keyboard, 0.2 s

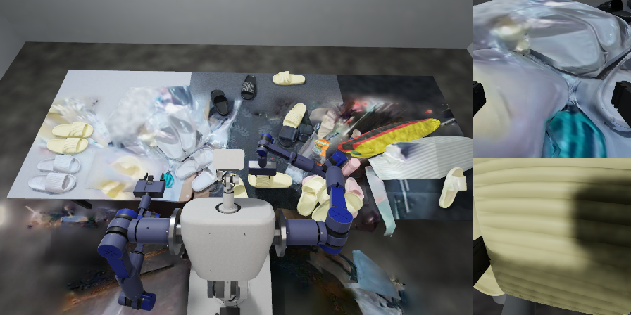R 160 1266 561, 11 99 -2, 99 -11 -9, 68. L -460 1270 569, 0 35 94, 100 2 0, 82. Camera 1412, 1 88 48, 100 -1 0

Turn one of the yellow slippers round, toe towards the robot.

R> s15 q20 x41
